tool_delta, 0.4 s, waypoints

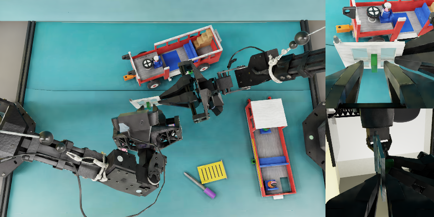R -7 681 228, -96 17 -22, 22 -3 -97, 3. L -42 676 206, -1 47 88, 98 -17 10, 22. Camera 809, -1 96 29, 100 1 0

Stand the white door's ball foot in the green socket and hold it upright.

R499500500500500500497 L500501501500499499478
